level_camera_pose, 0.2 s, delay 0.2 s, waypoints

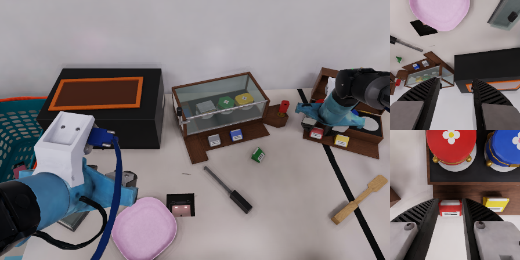R 359 572 469, 11 95 28, 94 0 -34, 33. L -148 387 216, 13 77 63, -98 0 20, 48. Camera 752, 0 77 63, 100 0 0
R590643367511595528594500466033 L463597304513577563402500520048

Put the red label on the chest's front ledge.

R591646368511595529594500466000 L463597304513577563402500521048
